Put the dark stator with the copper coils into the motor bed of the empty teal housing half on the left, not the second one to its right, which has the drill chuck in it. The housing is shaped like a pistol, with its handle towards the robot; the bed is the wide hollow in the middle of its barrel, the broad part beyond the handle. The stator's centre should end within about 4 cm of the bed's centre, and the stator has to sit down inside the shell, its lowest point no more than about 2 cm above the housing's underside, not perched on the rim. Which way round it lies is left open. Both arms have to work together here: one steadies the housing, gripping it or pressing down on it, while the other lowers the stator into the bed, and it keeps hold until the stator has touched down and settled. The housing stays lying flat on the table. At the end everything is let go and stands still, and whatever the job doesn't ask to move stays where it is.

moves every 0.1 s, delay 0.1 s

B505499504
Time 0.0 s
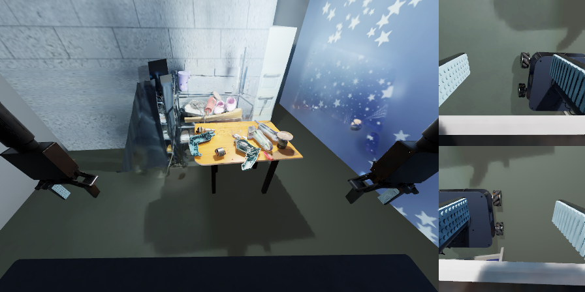C541 R612602306499600497600501498086 L396612313504600499600496505086 E500541

L501499502 B510498507
L501499502 B515498510
B518497511
B519496512
B519496512
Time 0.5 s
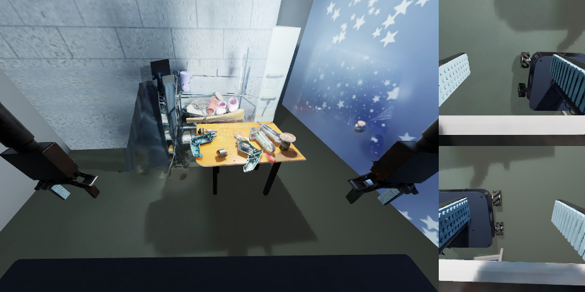C541 R608604309499600497600501499085 L392614313504600499600496507086 E500541

B518496512
B518496512
B518496512
B519496512
B519496512
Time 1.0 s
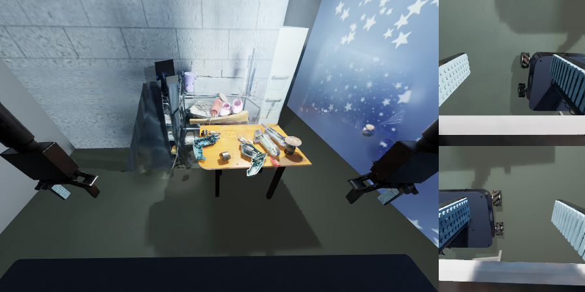C541 R605604310499600497600501499085 L389614314504600499600496506086 E500541

B519496512
B519496512
B518496512
B518496512
B518496512
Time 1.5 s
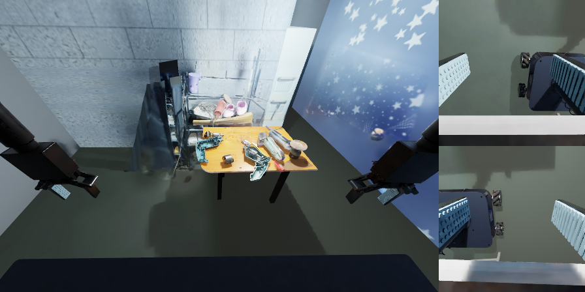C541 R604605306499600497600501498085 L388615312504600499600496506086 E500541

B519496512
B519496512
B519496512
B518496512
B518496512
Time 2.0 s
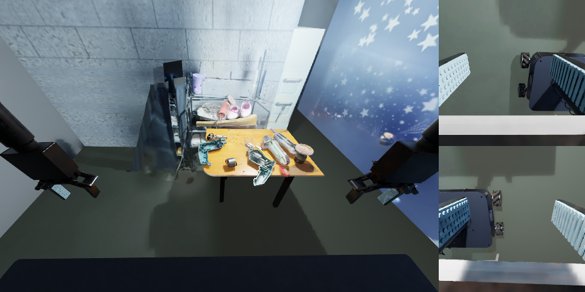C540 R609602308499600497600501497085 L394612315504600499600496505086 E500541

B518496512
B518496512
B519496512
B519496512
B519496511
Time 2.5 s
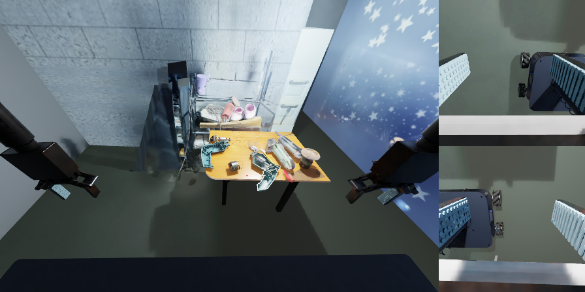C540 R607602312499600497600501498085 L391612318504600499600496505086 E500541

B519496512
B518495512
B518495512
B518496512
B518496512
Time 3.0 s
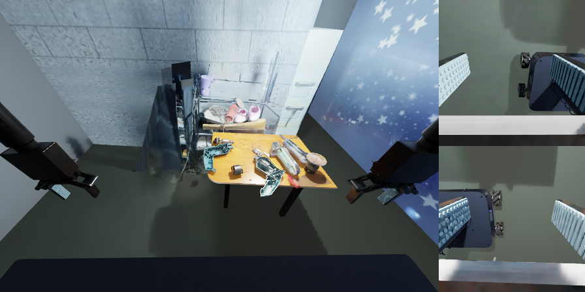C541 R608603307499600497600501498085 L392613313504600499600496505086 E500541

B519496512
B519496512
B519496512
B519496512
B519496512
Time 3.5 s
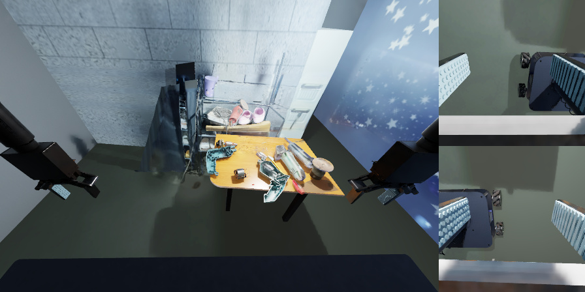C541 R604603308499600497600501498085 L388613315504600499600496505086 E500541

B518496512
B518497512
B518497512
B518497512
B519497512
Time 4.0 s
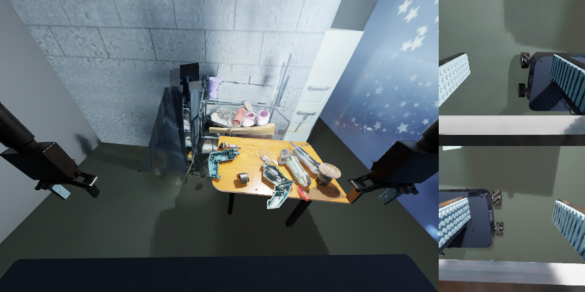C541 R608604307499600497600501498085 L393614313504600499600496506086 E500541

B519497512
B519497512
B519498512
B519498512
B519498512
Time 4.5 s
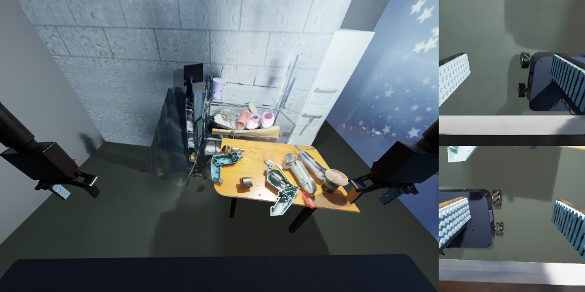C541 R611607306499600497600501498085 L395617312504600499600496505086 E500541

B519498512
B519498512
B519498512
B519498512
B519498512
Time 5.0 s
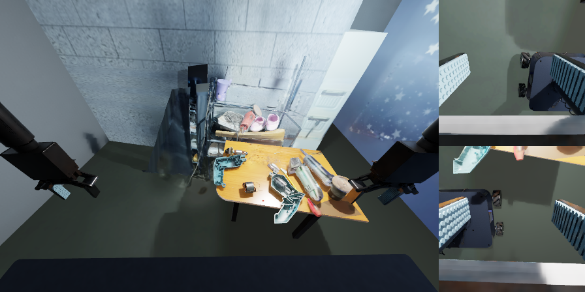C541 R610604309499600497600501498085 L394615315504600499600496505086 E500541

B519498512
B519498512
B519498512
B519498512
B519498512
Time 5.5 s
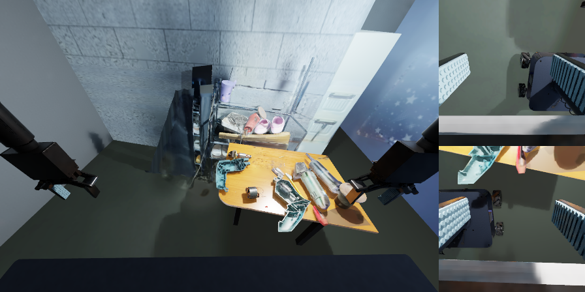C541 R608606310499600497600501497085 L392617317504600499600496505086 E500541

B519498512
B519498512
B519498512
B519498512
B519498512
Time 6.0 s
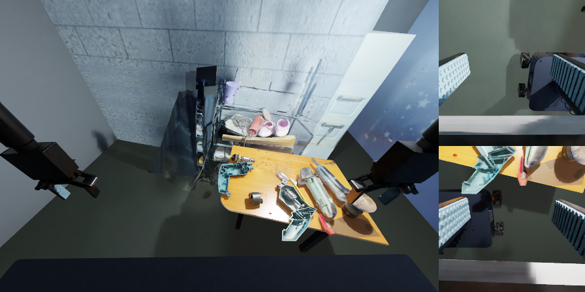C541 R605605304499600497600501497085 L389615312504600499600496505086 E500541

B519498512
B519498511
B519498511
B519497512
B519497512
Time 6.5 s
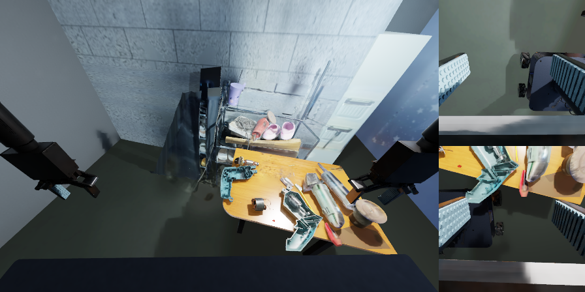C541 R606603308499600497600501498085 L391613315504600499600496505086 E500541

B519497512
B519498512
B519498512
B519498512
B519498512
